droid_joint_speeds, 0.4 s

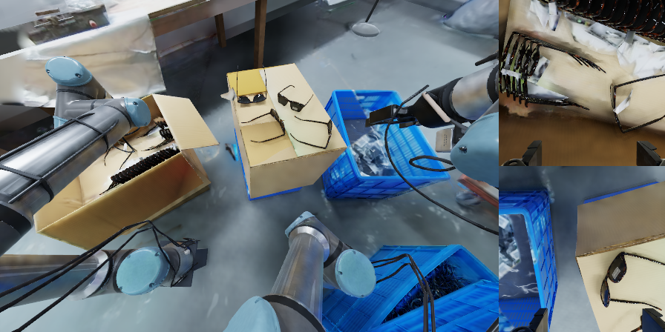R joints 44 -127 110 -94 -70 -41, 370 -367 779, 48 -1 -88, 3 100 0, 87. L joints 95 -87 110 -133 -72 -44, 549 567 592, 30 34 -89, -79 61 -3, 88. Camera 69 -3 1108, 45 1 -89, 1 -100 0

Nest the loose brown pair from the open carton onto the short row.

[0.00, 0.00, 0.00, 0.00, 0.00, 0.00, 0.00, 0.24, 0.44, -0.03, -0.34, 0.11, -0.31, 0.00]
